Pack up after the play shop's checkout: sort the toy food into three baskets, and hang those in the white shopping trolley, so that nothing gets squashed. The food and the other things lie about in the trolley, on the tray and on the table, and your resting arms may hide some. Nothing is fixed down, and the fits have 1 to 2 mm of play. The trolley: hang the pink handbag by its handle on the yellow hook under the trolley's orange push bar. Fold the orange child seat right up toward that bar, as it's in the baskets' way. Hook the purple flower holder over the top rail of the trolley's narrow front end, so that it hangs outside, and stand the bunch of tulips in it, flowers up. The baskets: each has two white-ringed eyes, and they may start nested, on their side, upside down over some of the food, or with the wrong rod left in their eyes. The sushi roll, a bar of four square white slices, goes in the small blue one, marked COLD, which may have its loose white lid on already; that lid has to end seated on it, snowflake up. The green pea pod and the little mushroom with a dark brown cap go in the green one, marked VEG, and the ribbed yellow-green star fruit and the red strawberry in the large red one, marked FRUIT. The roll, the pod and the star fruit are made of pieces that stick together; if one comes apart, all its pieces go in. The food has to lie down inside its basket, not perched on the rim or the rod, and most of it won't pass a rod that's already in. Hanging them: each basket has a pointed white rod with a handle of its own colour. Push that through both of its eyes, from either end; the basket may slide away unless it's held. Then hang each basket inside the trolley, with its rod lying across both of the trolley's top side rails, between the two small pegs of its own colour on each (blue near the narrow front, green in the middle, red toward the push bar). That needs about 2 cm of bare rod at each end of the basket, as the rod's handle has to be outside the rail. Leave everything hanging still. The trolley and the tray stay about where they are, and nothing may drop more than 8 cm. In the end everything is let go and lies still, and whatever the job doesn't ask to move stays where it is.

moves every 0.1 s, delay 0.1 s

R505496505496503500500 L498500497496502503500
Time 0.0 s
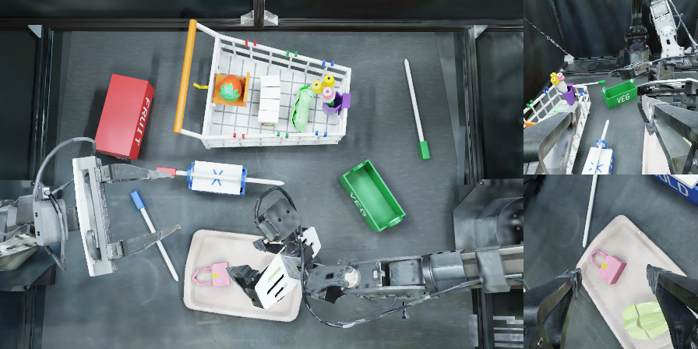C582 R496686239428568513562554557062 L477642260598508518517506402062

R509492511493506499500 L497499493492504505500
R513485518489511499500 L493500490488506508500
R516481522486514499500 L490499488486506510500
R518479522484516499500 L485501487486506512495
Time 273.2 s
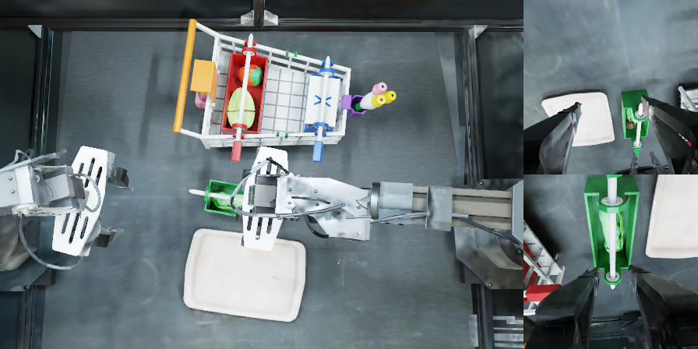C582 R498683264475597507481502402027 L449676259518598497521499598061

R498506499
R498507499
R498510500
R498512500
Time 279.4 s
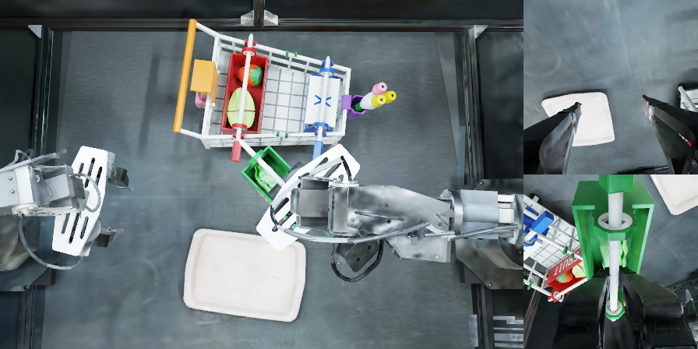C582 R513657269482596519426500433005 L449676259518598497521499598061

R505504527500515498496
R506504531500519498496
R504505525500515498496
R503508529500516497496
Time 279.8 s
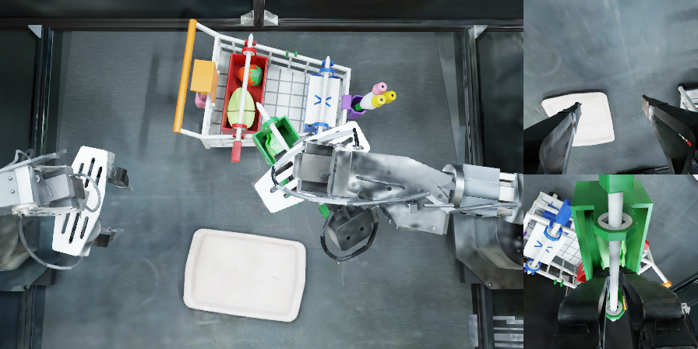C582 R516655279486596523414500449005 L449676259518598497521499598061

R502509532500519498496
R501511538499522498496
R501513542499524498496
R500514542500524498496
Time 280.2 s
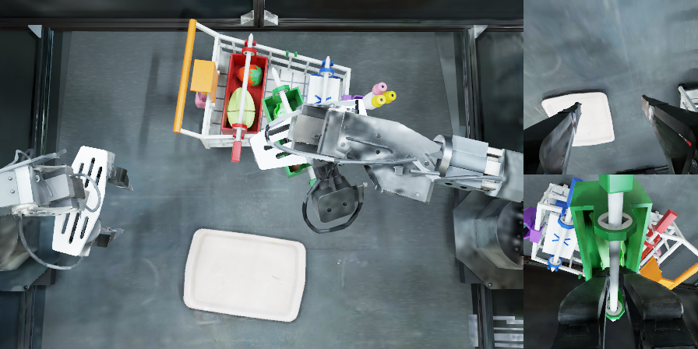C582 R517656290492597525404499471005 L449676259518598497521499598061

R499515539500522498496
R499512526500515498496
R499512522499513498496
R498511520499513498496
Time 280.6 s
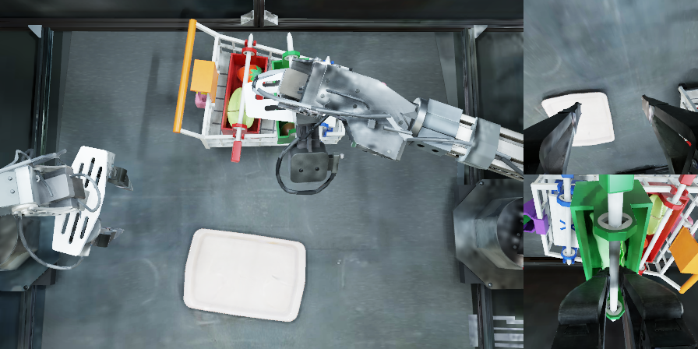C582 R517657303498597526400500494005 L449676259518598497521499598061

R498512519499512498496
R499511516500509498496
R499513511500507498496
R499515507499506499496
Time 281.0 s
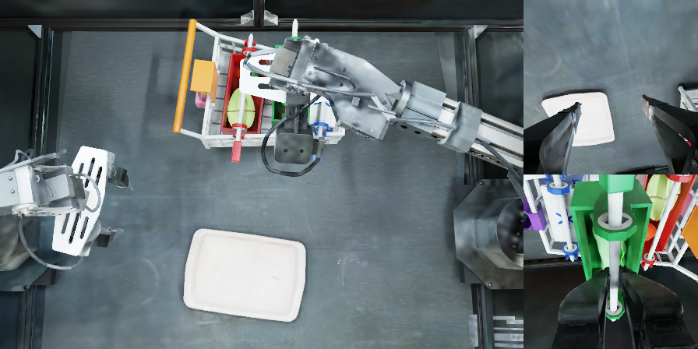C582 R517659309502597526400500507005 L449676259518598497521499598061

R499515506499505499496
R500514506499504499496
R499516504
R499516501500502500496
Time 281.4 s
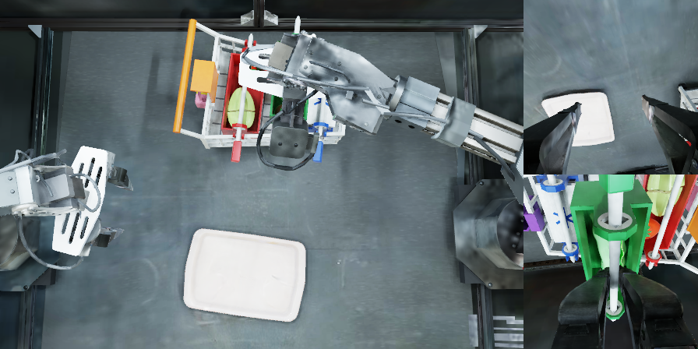C582 R517661311503597526401500511005 L449676259518598497521499598061

R499519500
R500516499
R501512499
R502511498
